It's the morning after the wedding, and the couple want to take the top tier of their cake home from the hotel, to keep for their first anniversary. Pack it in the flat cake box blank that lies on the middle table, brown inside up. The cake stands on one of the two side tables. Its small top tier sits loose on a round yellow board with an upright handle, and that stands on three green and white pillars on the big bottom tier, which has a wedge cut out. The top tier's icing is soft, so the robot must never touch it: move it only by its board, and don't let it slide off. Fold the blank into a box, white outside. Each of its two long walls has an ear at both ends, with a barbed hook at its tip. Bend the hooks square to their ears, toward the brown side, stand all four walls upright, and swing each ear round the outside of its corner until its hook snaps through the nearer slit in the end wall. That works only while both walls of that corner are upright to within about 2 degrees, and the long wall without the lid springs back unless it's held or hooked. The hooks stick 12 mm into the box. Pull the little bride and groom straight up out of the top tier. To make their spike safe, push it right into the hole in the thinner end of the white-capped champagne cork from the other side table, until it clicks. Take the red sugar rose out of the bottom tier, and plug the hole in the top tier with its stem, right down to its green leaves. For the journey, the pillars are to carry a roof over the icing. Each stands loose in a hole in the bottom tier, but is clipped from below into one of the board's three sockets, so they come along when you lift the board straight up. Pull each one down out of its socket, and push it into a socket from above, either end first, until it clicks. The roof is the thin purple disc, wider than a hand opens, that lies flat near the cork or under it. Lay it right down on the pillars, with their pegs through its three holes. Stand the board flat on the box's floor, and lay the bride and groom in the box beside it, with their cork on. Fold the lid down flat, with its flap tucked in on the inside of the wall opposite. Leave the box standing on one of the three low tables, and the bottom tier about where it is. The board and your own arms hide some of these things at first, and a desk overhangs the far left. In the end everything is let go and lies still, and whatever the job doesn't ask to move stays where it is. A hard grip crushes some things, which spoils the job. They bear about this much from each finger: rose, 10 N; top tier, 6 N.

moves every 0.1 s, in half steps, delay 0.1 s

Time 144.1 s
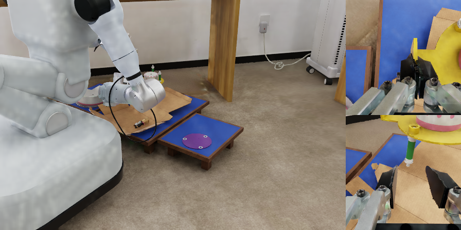C527 R455685679529536589595498469037e478630534 L455676711535580549582499442004e337610672

R509502513 L500498503
R509502516 L500500500
R510498517500502500500
R510498517
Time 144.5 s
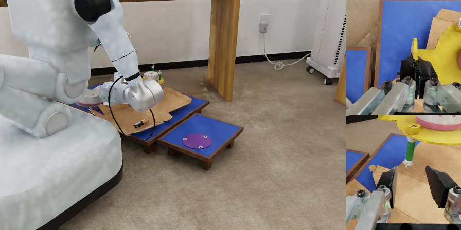C527 R456686681530537588595498468037e477631536 L455675711535579550582500442004e337607674

R510498517 Le499484513
R508498511 Le501486512
R505498507
R502498503
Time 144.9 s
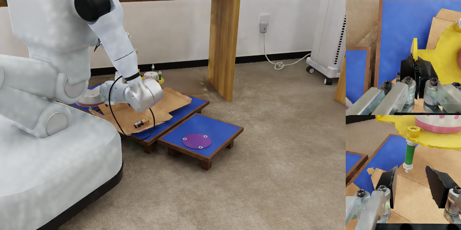C527 R457686683530537588595498468037e476631538 L455675711535579550582500442004e337606675

R502498503
R504498502
R504498502
R504498502
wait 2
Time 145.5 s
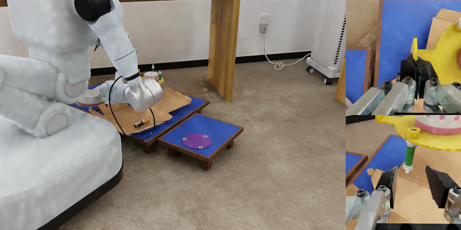C527 R457685683531536588595498468037e476631538 L455675711535579550582500442004e337606675

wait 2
R509502520500502500489
R517504537500502500489
R514502537502500499492
R510502527500500500493
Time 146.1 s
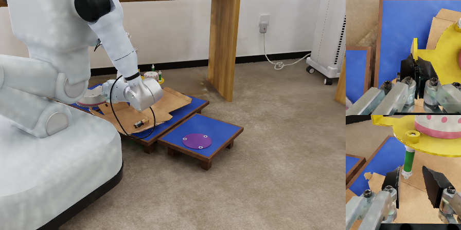C527 R459686689531536588595498468026e476632541 L455675711535579550582500442004e337606675

R507502524500500500494
R505496518
R503498508500500500489
R500500503500500500490
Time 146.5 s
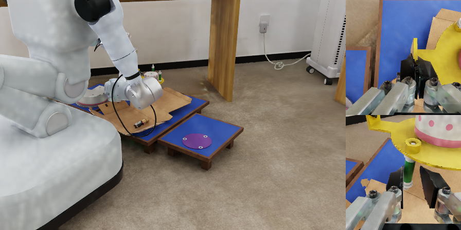C527 R461686692531536588595498468018e476632544 L455675711535579550582500442004e337606675

R498500501500500500493
hold
hold
hold
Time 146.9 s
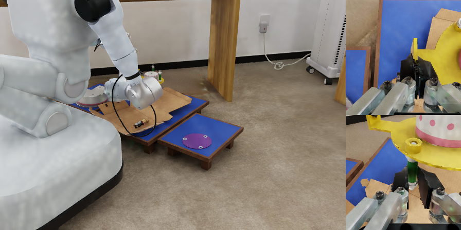C527 R460686692531537588595498468012e476632544 L455675711535579550582500442004e337606675

hold
R500500500500500500488
R500500500500500500489
R500500500500500500490
R500500500500500500490
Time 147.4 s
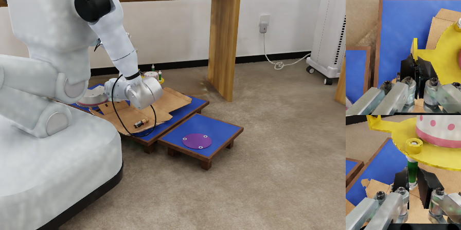C527 R460686692531537588595498468012e476632544 L455675711535579550582500442004e337606675

R500500500500500500490
R500508500
R500514500
R502518499
R500522497
R500520497
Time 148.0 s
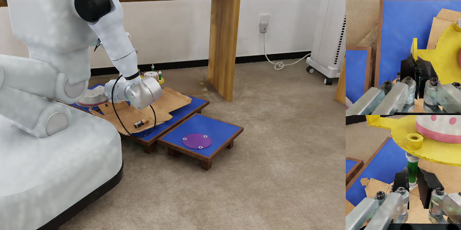C527 R461689692531536588595498467012e475632545 L455675711535579550582500442004e337606675

R499518498
R496514498
R496508498
R494504499
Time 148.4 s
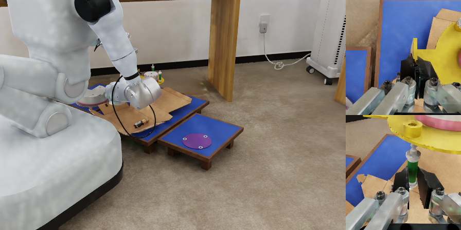C527 R461691692531536588594498467012e475632545 L455675711535579550582500442004e337606675

R494502499
R494502499
R496502498
hold
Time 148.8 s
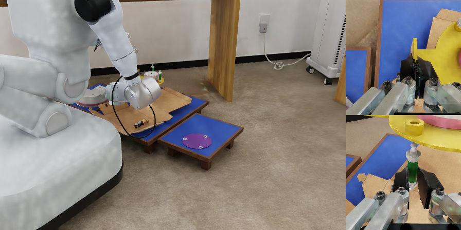C527 R461691692531536588595498467012e474633545 L455675711535579550582500442004e337606675

hold
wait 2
R475500488
R451498479
R455462481503500500490
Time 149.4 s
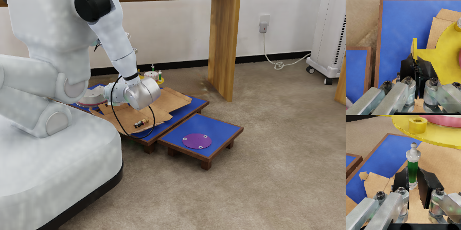C527 R456691690531536588594497467012e474633544 L455675711535579550582500442004e337606675

R477426492506500498490
R496398501509500499490
R498394501509500499490
R512408506508500497490e508496484
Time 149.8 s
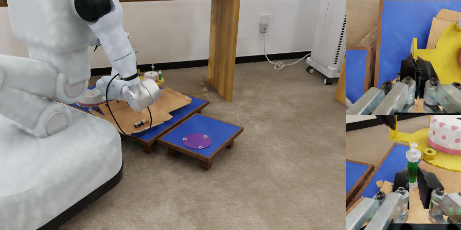C527 R453675688531532589595498468012e474632541 L455675711535579550582500442004e337606675

R522426511508500497490e507496490
R529464509
R524488510
R523498508
